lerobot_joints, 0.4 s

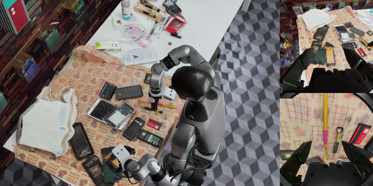R joints -80 -48 79 3 -30 -47 63, 219 -86 30, -8 2 -100, -24 97 4, 82. L joints -5 48 54 -42 1 86 -83, 221 282 176, 75 -31 -58, -34 -94 6, 82. Camera -142 765 1684, 24 -45 -86, -88 -47 0
{"right_j1.pos": -80.3, "right_j2.pos": -47.9, "right_j3.pos": 78.9, "right_j4.pos": 2.6, "right_j5.pos": -30.0, "right_j6.pos": -47.3, "right_j7.pos": 63.0, "right_grip.pos": 100, "left_j1.pos": -5.3, "left_j2.pos": 48.1, "left_j3.pos": 53.8, "left_j4.pos": -41.9, "left_j5.pos": 0.9, "left_j6.pos": 86.2, "left_j7.pos": -82.9, "left_grip.pos": 100}

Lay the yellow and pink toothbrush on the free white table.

{"right_j1.pos": -82.7, "right_j2.pos": -47.5, "right_j3.pos": 81.4, "right_j4.pos": 4.0, "right_j5.pos": -30.2, "right_j6.pos": -50.6, "right_j7.pos": 63.2, "right_grip.pos": 100, "left_j1.pos": -5.3, "left_j2.pos": 48.1, "left_j3.pos": 53.8, "left_j4.pos": -41.9, "left_j5.pos": 0.9, "left_j6.pos": 86.2, "left_j7.pos": -82.9, "left_grip.pos": 100}
